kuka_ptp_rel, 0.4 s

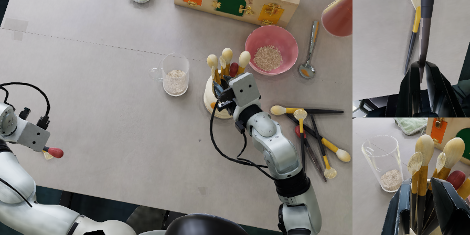R joints -53 -21 24 -1 38 51 4, 390 27 138, 65 65 -40, 69 -72 -3, 21. L joints -48 93 -65 55 2 -49 -64, 164 455 68, -8 14 -99, -99 10 9, 7. Camera 91 54 908, 24 6 -97, 25 -97 0

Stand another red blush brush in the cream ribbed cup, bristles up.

R: GRIP(20.5)
L: PTP_REL {A1 -0.05, A2 0.26, A3 0.02, A4 -0.51, A5 -0.18, A6 0.29, A7 -0.23}
L: GRIP(0.0)
